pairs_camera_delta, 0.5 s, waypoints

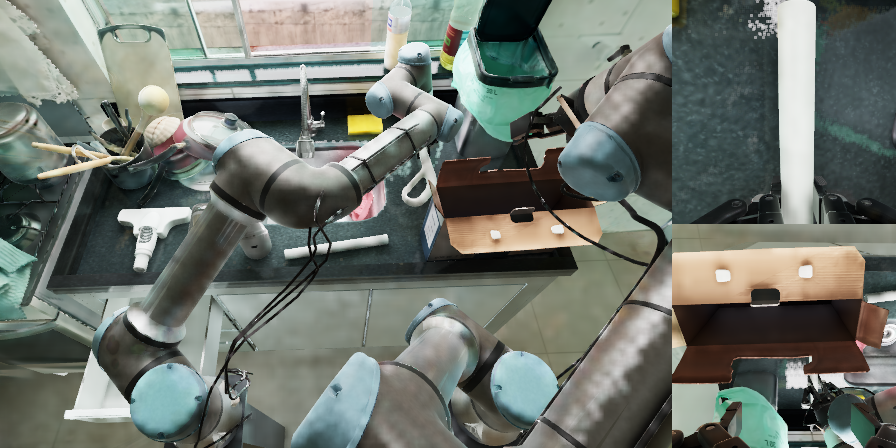R 353 -148 669, 0 6 100, -100 3 0, 88. L 256 -211 1145, 24 61 76, 97 -23 -12, 27. Camera 917, -2 -53 -85

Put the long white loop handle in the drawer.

L: position x=-97 y=-35 z=-155 rotation rx=-0.8 ry=-10.8 rz=-9.0 grip=-27
